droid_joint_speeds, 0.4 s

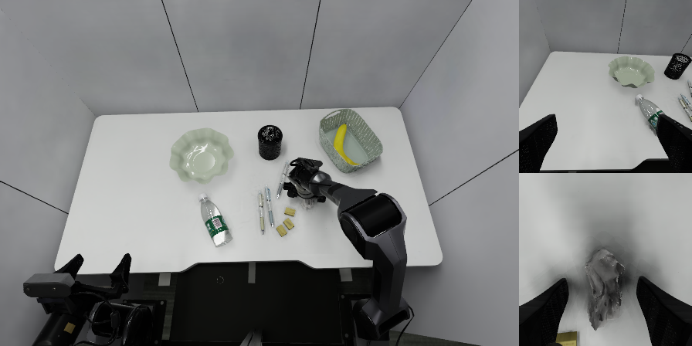R joints 28 121 -70 -22 46 58, 352 -186 20, 11 -21 -97, -27 -95 18, 68. L joints -7 0 -31 7 62 -10, 114 309 281, 88 -5 -47, -2 -100 7, 100. Camera 17 -36 899, 43 1 -90, -2 -100 -2

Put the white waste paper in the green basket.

[0.00, -0.01, 0.00, 0.00, 0.00, -0.01, 0.31, 0.00, 0.00, 0.00, 0.00, 0.00, 0.00, 0.00]
